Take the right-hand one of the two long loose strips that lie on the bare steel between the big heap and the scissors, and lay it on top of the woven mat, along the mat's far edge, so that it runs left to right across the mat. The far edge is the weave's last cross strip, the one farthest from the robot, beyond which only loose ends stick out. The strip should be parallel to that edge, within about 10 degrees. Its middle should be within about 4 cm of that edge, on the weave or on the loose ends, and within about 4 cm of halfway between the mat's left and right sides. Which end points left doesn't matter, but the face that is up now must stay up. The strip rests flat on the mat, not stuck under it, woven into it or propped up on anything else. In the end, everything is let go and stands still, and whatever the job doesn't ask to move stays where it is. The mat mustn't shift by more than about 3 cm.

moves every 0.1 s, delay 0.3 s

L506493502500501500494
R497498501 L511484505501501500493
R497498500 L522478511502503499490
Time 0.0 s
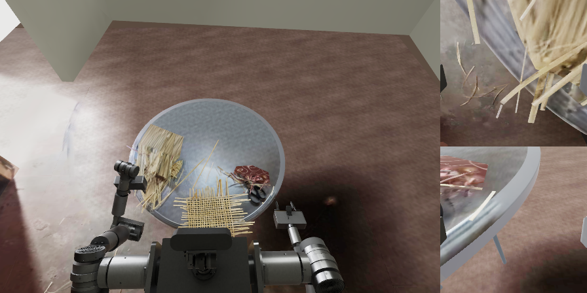C556 R589828367501540592600503498080e597800217 L377825383499600498600501502080e371801327

R498498500 L531476514502504499492
R498498500 L542477518502506499491
R498499500 L550479520502508499492e519481524
L553483521503508499490e517480522
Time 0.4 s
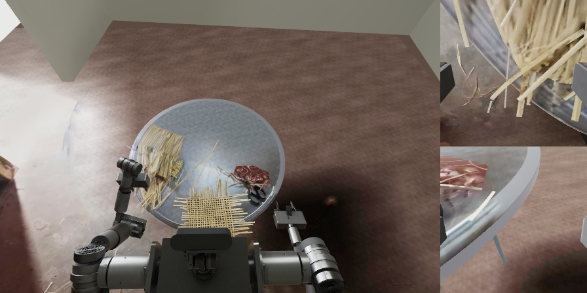C556 R589828367501539592600503498080e597800217 L385818386499600499600501498069e376797333

L551487522503508500492
L552492522502509499490
L554495521502509499492
L553499521503509499490e513480516
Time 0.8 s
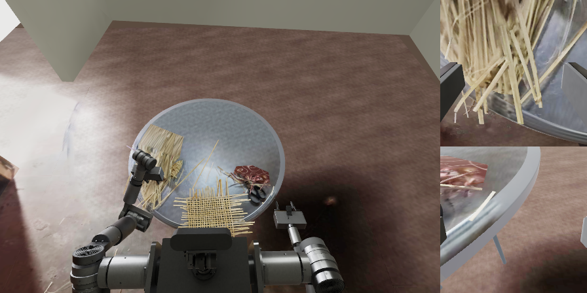C556 R589828367501539592600503498080e597800217 L407812395500600501599501486056e385790341

L554502521503509499492e510478517
L549506521502508501490
L551510521502508500492
L549517519502507499490
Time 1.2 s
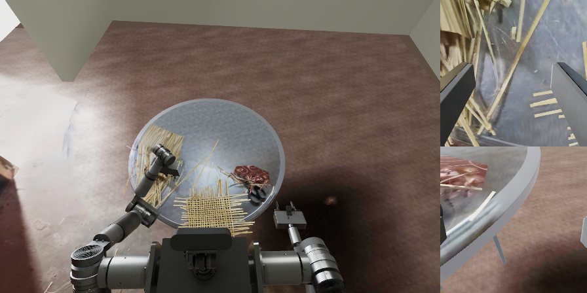C556 R589828367501539592600503498080e597800217 L430813405501600505596500473043e394782347

L548521518501506499492e518479510
L539525514500504500500e513480510
L527526513501502501500
L520524509
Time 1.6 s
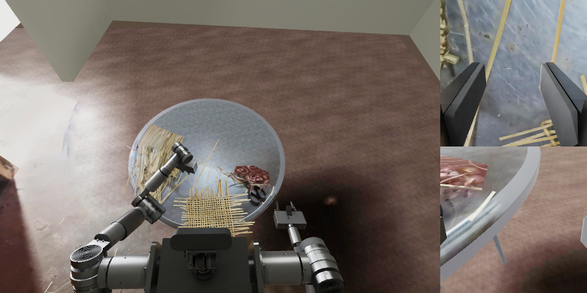C556 R589828367501539592600503498080e597800217 L453821413504600507592499462030e403775351

L513522504
L506512502e498494504
L501502500e494494505
L497497502
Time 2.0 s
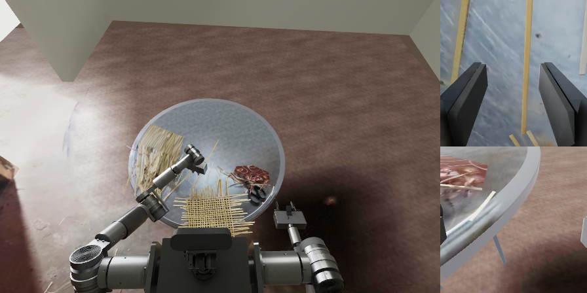C556 R589828367501539592600503498080e597800217 L463833417503600507592500460030e407770353

L499498501
hold
hold
hold
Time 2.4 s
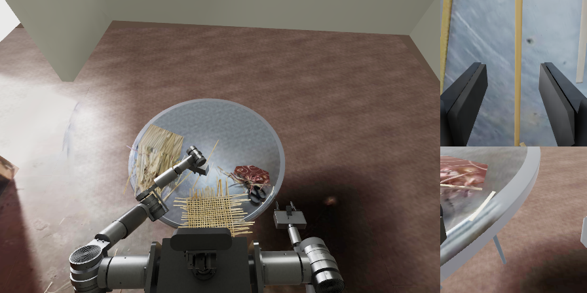C556 R589828367501539592600503498080e597800217 L463833417503600508591501460030e408770353

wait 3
L502508499500500500488
L504516498500500500488
L503518498
L501517498e495500501
L500512498e493498503
L497507500
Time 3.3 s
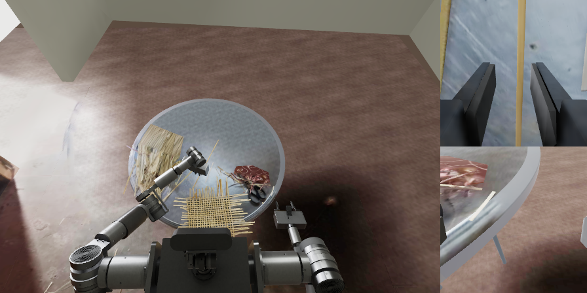C556 R589828367501539592600503498080e597800217 L463837418503600508592500461020e407770353

L498503501
hold
hold
hold
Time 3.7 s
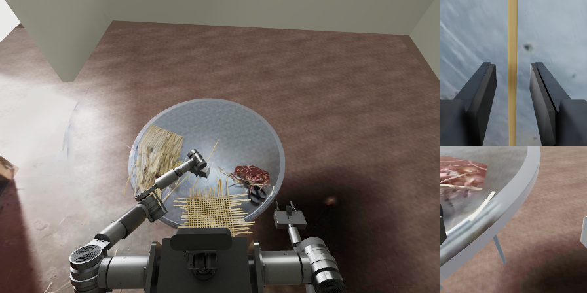C556 R589828367501539592600503498080e597800217 L464841417503600508592500460019e407770353

L501501499
L501502499
L500503500
L500503500
hold
L500502499
L500502500
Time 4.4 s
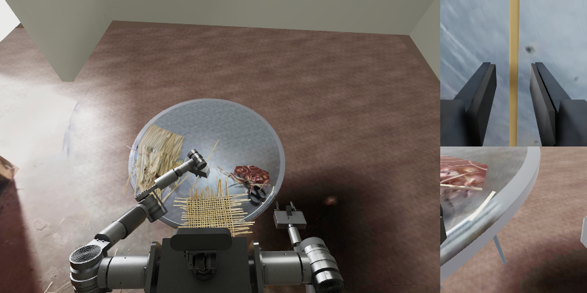C556 R589828367501539592600503498080e597800217 L464841417503600508592500460019e407770353

hold
L500502500
L501502499
L500501499
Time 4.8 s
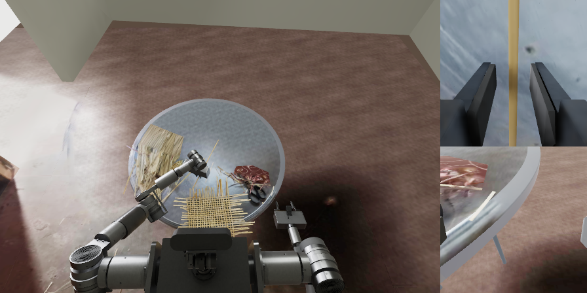C556 R589828367501539592600503498080e597800217 L464842417503600508592500460019e407771353

L500502500e497498502
L500503500e497498502
L500500500
hold
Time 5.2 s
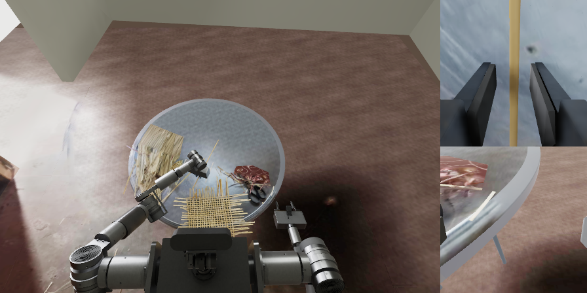C556 R589828367501539592600503498080e597800217 L464843417503600508592500460019e407771353

hold
hold
L500501500500500500495
L500501500500500500495
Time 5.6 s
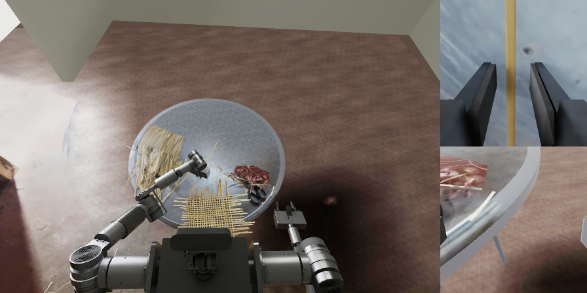C556 R589828367501539592600503498080e597800217 L464843417503600508592500460019e406770354

L500500500500500500495
L499500500500500500495
L499501500500500500495
L500501500500500500495
L500500500500500500495
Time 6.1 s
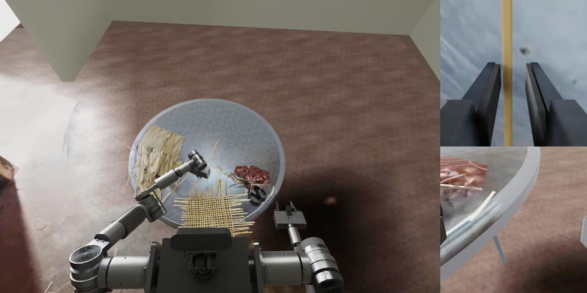C556 R589828367501539592600503498080e597800217 L465843417504600508592500460013e406770354

L500500500500500500495
hold
hold
hold
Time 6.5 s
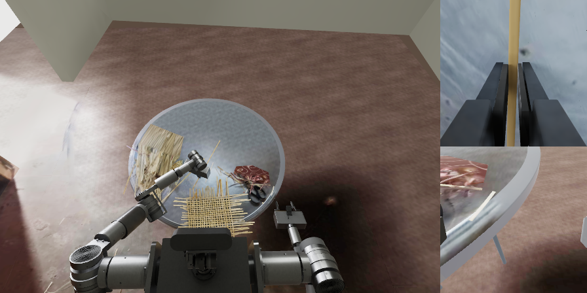C556 R589828367501539592600503498080e597800217 L465843417504600508592500460004e406770354

L499500500500500500508
hold
hold
hold
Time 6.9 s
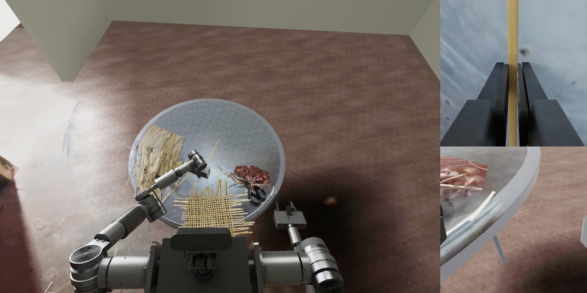C556 R589828367501539592600503498080e597800217 L465843417504600508592500460005e406770354

hold
L501498502
L502496504
L503490507
L504486509
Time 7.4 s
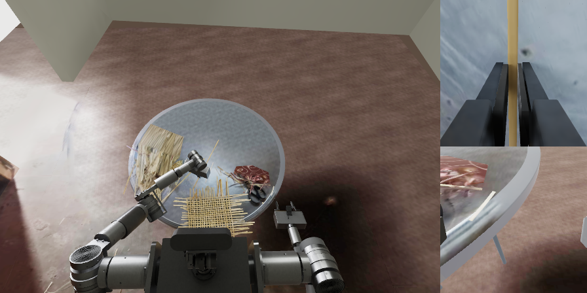C556 R589828367501539592600503498080e597800217 L465843417504600508592500460005e407769354

L504475505500502500500
L503466499500504500500
L499463489501513500500
L496462479501521500500
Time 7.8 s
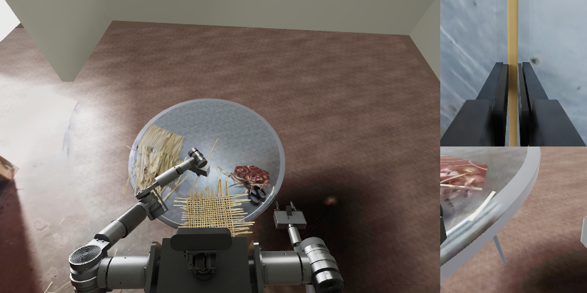C556 R589828367501539592600503498080e597800217 L464838419502600507591501459005e407766355

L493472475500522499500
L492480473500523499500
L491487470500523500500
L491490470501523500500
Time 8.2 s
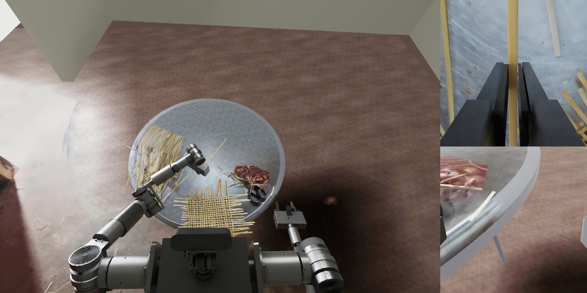C556 R589828367501539592600503498080e597800217 L465822411505600506577500437003e401766357

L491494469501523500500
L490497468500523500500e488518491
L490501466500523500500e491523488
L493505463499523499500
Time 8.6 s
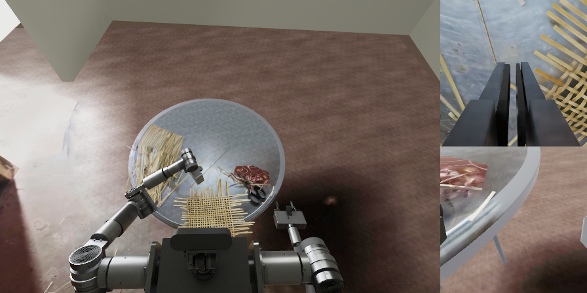C556 R589828367501539592600503498080e597800217 L461817398508600505550500413003e393770356

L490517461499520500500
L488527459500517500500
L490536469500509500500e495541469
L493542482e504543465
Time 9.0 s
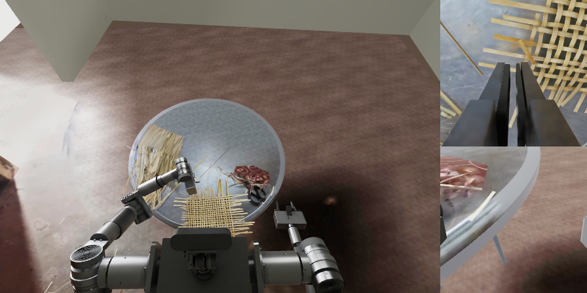C556 R589828367501539592600503498080e597800217 L458820383509600502518500402003e387779350

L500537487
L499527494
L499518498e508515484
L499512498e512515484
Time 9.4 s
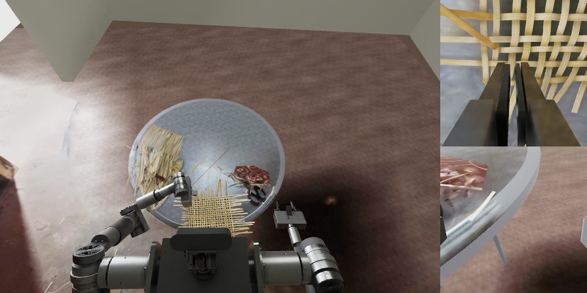C556 R589828367501539592600503498080e597800217 L455835373509600501509500400003e384792341

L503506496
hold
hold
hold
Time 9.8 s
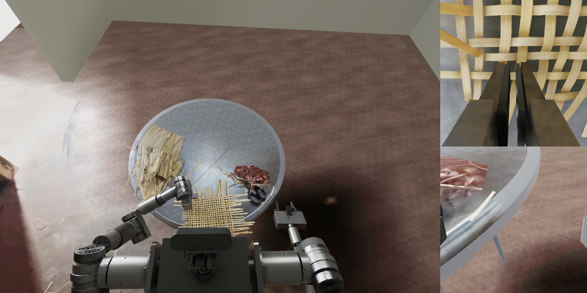C556 R589828367501539592600503498080e597800217 L454840373508600501509500400003e386797336

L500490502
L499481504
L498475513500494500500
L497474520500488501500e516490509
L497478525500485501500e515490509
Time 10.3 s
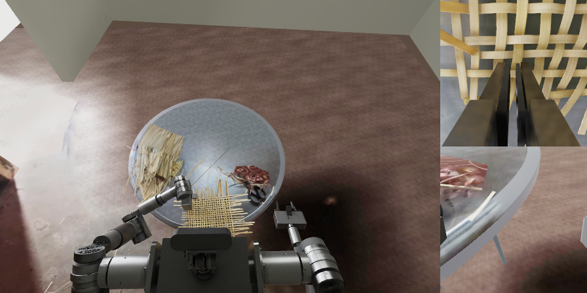C556 R589828367501539592600503498080e597800217 L453837373508600500509500400003e387796337

L497483528500483500500
L495488530500482500500
L495492529500482500500
L495497529500482501500
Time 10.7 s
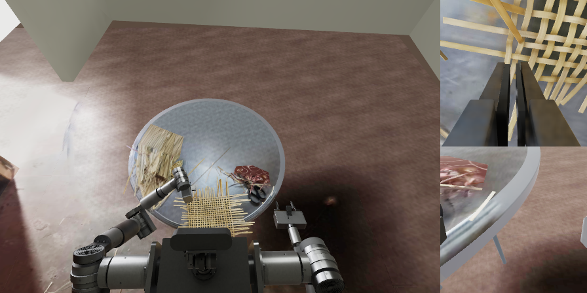C556 R589828367501539592600503498080e597800217 L451828385506600502534499406003e392791341

L494500529500482501500e499484514
L494504530500482501500e496483514
L491507532500482502500
L492514529500485501500
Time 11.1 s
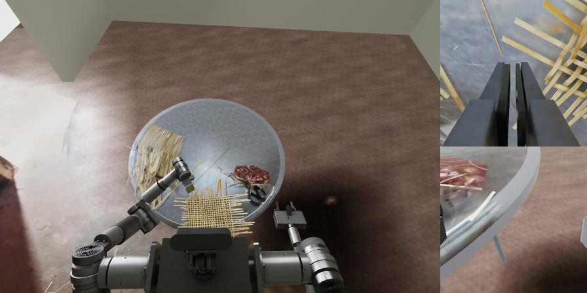C556 R589828367501539592600503498080e597800217 L450827395506600503556499417003e394787345

L494520526500488501500
L496521517499493500500
L498520509e493495505
L499514504e491495505
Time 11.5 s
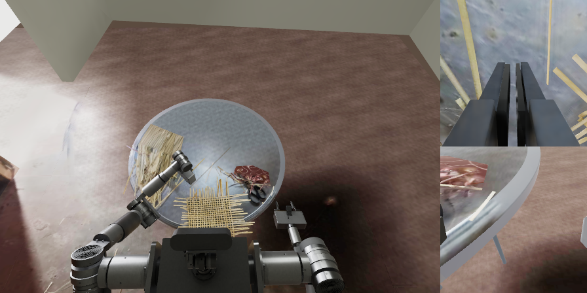C556 R589828367501539592600503498080e597800217 L446834408502600504574501433003e394782348

L496509503
L498505501
hold
hold
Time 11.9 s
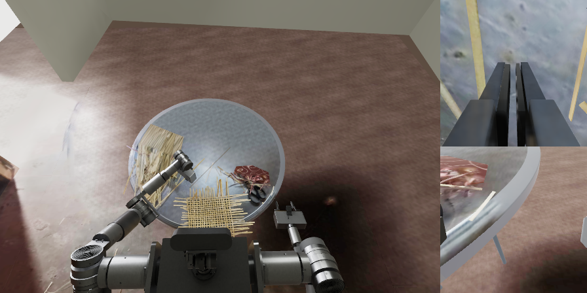C556 R589828367501539592600503498080e597800217 L446840411503600503575500434003e393780349

hold
L507498502501500500514
L514497503500500500511
L521496504
L527494506
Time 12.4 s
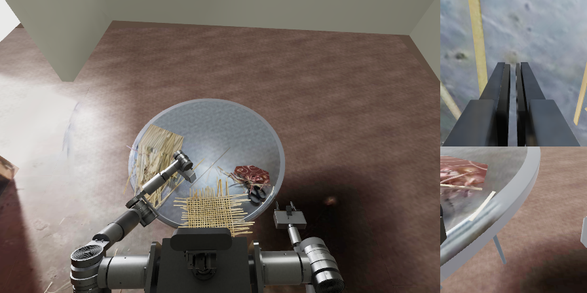C556 R589828367501539592600503498080e597800217 L446840411503600503576500434013e395779350

L529493505500501501506e519477511
L529493505500501501506e519475511
L525497506501500501505
L527501503
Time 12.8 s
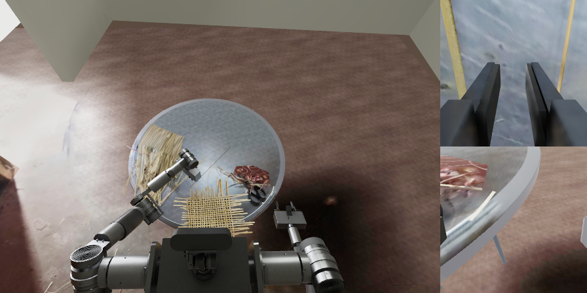C556 R589828367501539592600503498080e597800217 L456839413503600502575500434018e402774352

L518506500
L508508499
L504508499e502496502
L501507499e500496502
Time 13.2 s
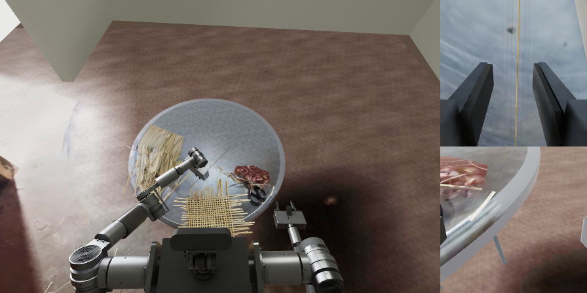C556 R589828367501539592600503498080e597800217 L467839414502600503575500434023e409768354

L499504500
L499503500
hold
hold
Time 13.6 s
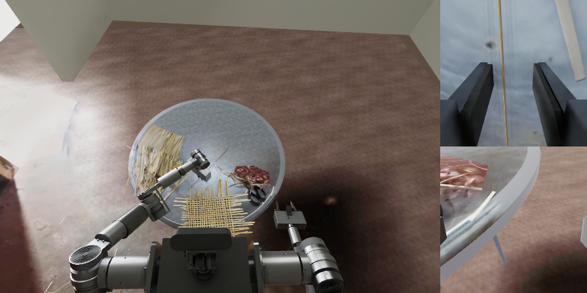C556 R589828367501539592600503498080e597800217 L467842414502600503575500434023e411767354

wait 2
L501500500500500500495
L502500499500500500495
L501500499
L501500499500500500495
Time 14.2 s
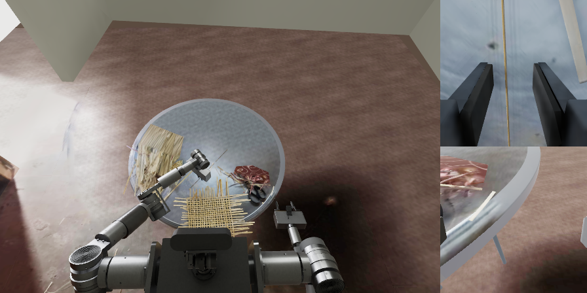C556 R589828367501539592600503498080e597800217 L467843414502600503575500434021e410767354

L502500498500500500495
L502500498
hold
hold
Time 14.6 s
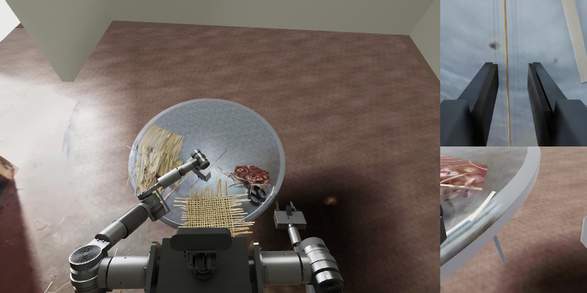C556 R589828367501539592600503498080e597800217 L467842414502600503575501434016e411767354

hold
hold
L501500499
hold
L502500499
L502500498
L502500498
L502500499
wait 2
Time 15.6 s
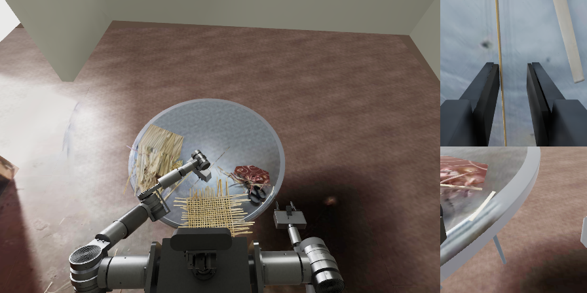C556 R589828367501539592600503498080e597800217 L468843413502600503575501434016e411768354

hold
hold
L500500500
L499500501
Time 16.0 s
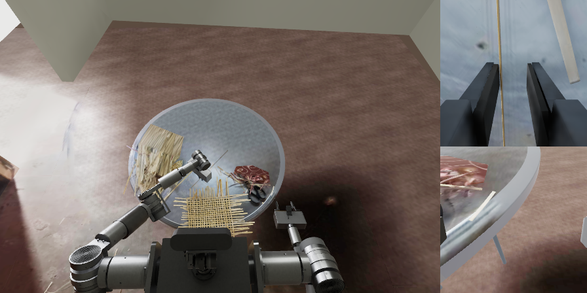C556 R589828367501539592600503498080e597800217 L468842413502600503575501434016e411768354

L498501501
L498501502
L498501502
L498500501
L498500501
L498500501500500500495
L498500501500500500495
L498501502500500500495
L498500502
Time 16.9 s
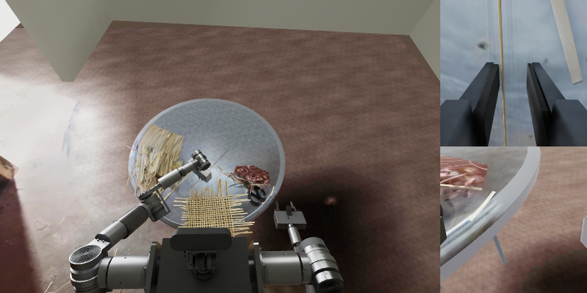C556 R589828367501539592600503498080e597800217 L468843413502600503575501434013e411768354

L498499501500500501495
L500499500500500500495
hold
hold
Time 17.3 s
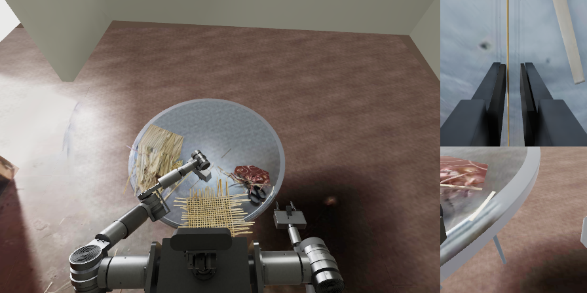C556 R589828367501539592600503498080e597800217 L468843414502600503575501434002e411767354

hold
hold
hold
hold
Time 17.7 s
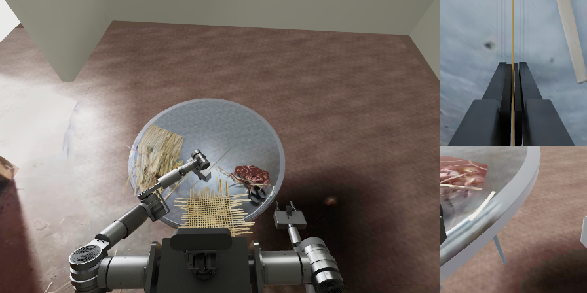C556 R589828367501539592600503498080e597800217 L467843414502600503575501434001e411766354

hold
hold
L500497502
L500495505
L501491507
L502487507
L503491504
L502497502
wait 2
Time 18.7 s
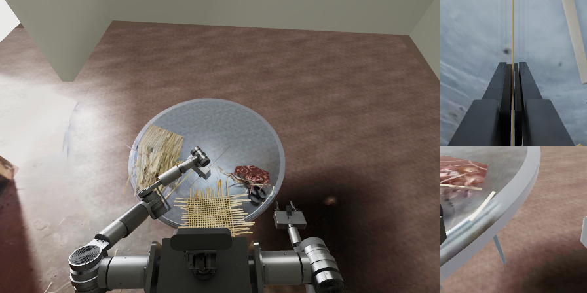C556 R589828367501539592600503498080e597800217 L467839417501600504575501434001e412764355

hold
L501489499
L501480498
L499468491500504500500
L497461483500507500500
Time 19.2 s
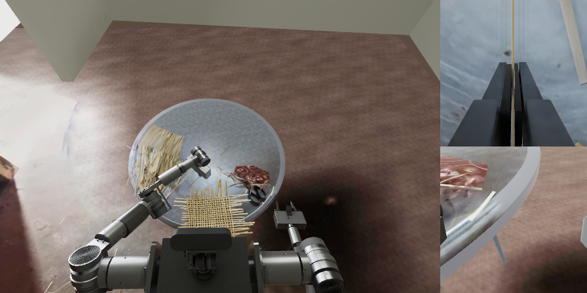C556 R589828367501539592600503498080e597800217 L467838416501600503575501434001e411763356

L495468479502512501500
L493478476503516503500
L493485474505517504500
L492489474506517504500
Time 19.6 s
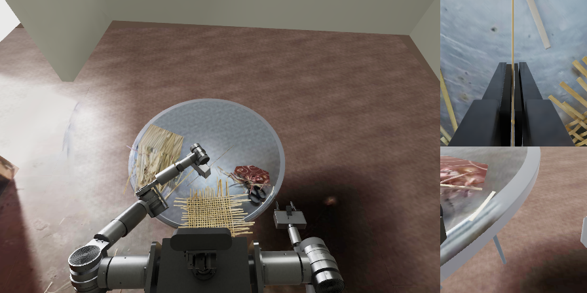C556 R589828367501539592600503498080e597800217 L467822410501600504568502426001e407764356

L493494474506517503500
L493495474507517504500
L492499473508516504500e491526487
L493501471508517503500e493532482
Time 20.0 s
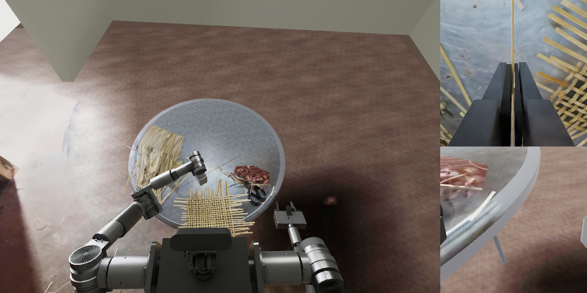C556 R589828367501539592600503498080e597800217 L465817399498599512546512412001e401770355

L494508466507517501500
L492512466507517501500
L490523468507513502500e493547463
L490533469506508502500e507566439
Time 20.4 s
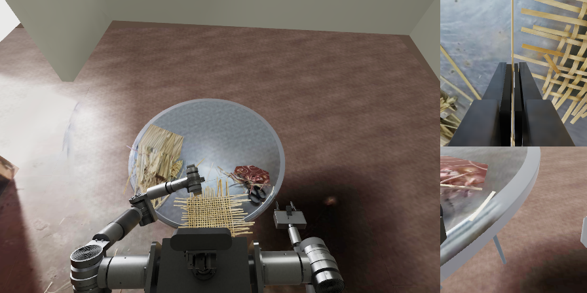C556 R589828367501539592600503498080e597800217 L462816387498597526521525406001e397781348

L496540473503503500500
L500542482502501499500
L499532491e503528462
L498526493e505519471
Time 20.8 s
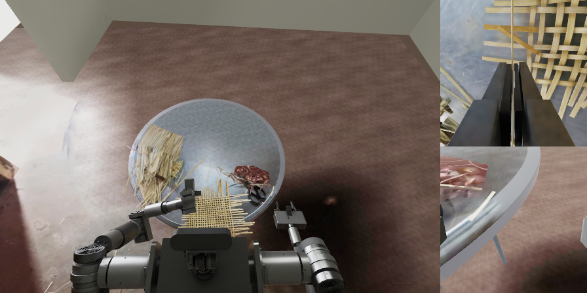C556 R589828367501539592600503498080e597800217 L458827376500593536508536407001e394798333

L500517496
L500510498
L499505500e507506488
L499502500e508506489
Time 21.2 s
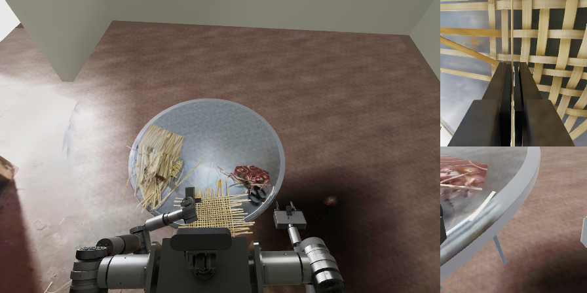C556 R589828367501539592600503498080e597800217 L458838374500593537506537407001e394807321

L502502497
hold
hold
hold
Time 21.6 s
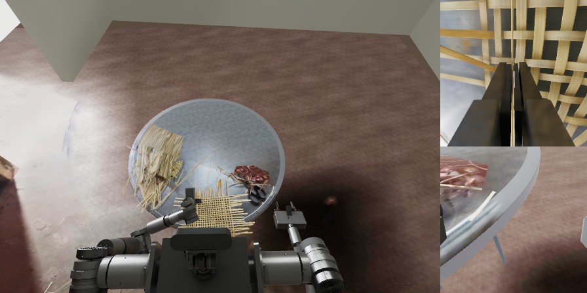C556 R589828367501539592600503498080e597800217 L458839374500593537506537407001e396809318

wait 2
L500502500
L500503500e509506486
Le512507484
L502503497
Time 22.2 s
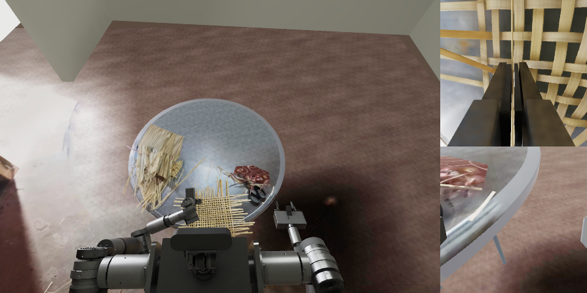C556 R589828367501539592600503498080e597800217 L458839374500593537506537407001e396810317

L501502498
hold
L500502500e508503490
L500502501e509504488
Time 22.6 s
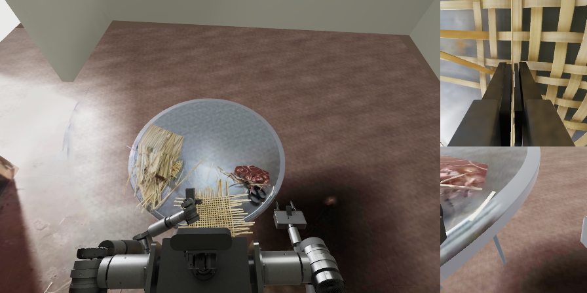C556 R589828367501539592600503498080e597800217 L457840374500593537506537407001e399811313

L501503498
L500502499
L500502499
hold
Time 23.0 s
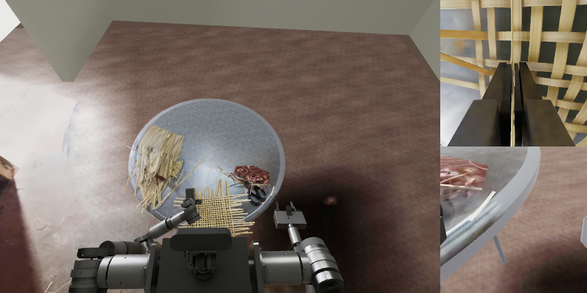C556 R589828367501539592600503498080e597800217 L458841374500593537506537407001e401812311

L500500500
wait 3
L500500500500500500506
L500500500500500500506
L500500500500500500506
L500499500500500500505
L500499500500500500505e506502494
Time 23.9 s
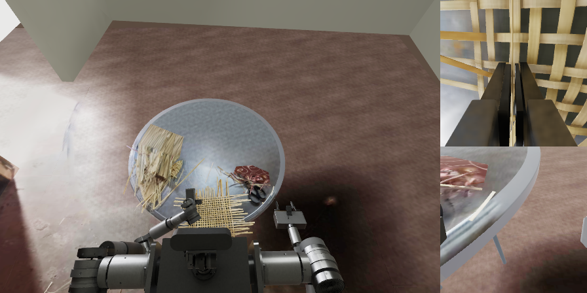C556 R589828367501539592600503498080e597800217 L458841374500593538507538408003e401812310

L501499500500500500505e507502493
L501499499500500500508
L500498500500500500506
L499499500
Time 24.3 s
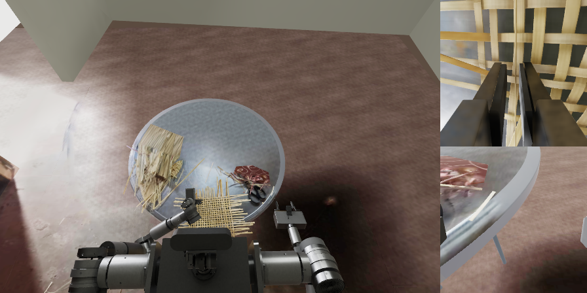C556 R589828367501539592600503498080e597800217 L458840374500593538506538408008e402812309

hold
hold
hold
hold
